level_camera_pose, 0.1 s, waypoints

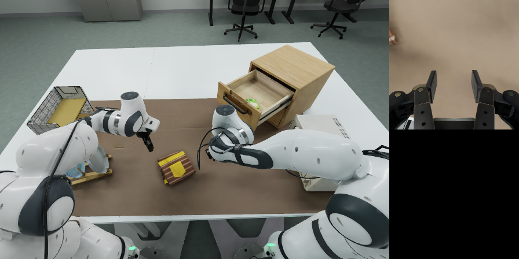R 105 837 506, 0 100 0, 93 0 37, 48. L -257 830 574, 2 100 -2, 49 -3 -87, 52. Camera 956, -1 77 64, 100 2 0
R526709377500600500593500537048 L436708393502600498549497413052

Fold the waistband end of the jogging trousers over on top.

R526709377501600501593499538048 L435709393500600500549500413053
